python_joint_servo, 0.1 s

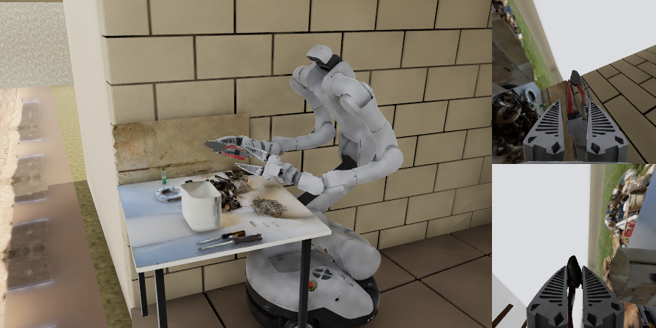R joints -83 10 -13 -123 73 -20 14, 500 36 280, 87 42 26, 25 8 -97, 35. L joints 88 15 -13 -122 -79 38 -37, 408 74 239, 68 -70 23, -42 -11 90, 66. Camera 987 1681 827, -33 -88 -34, -94 35 0
right.servo_j([-1.446, 0.167, -0.235, -2.144, 1.274, -0.347, 0.242])
right.gripper.move(0.035)
left.servo_j([1.533, 0.255, -0.222, -2.131, -1.377, 0.655, -0.642])
left.gripper.move(0.066)

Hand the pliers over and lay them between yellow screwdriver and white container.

right.servo_j([-1.446, 0.165, -0.236, -2.146, 1.275, -0.346, 0.241])
right.gripper.move(0.000)
left.servo_j([1.527, 0.242, -0.213, -2.133, -1.375, 0.648, -0.640])
left.gripper.move(0.023)
